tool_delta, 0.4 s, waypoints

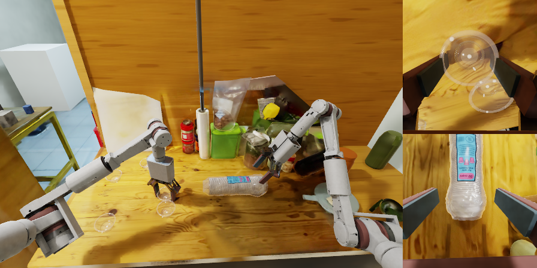R 218 534 528, -45 89 -2, -4 0 100, 77. L -136 610 484, 0 100 -1, 94 0 -34, 61. Base. Camera 623, 0 55 83, 100 0 0

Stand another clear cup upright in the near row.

R500500500500500500501 L501499492500500500499 B500500500
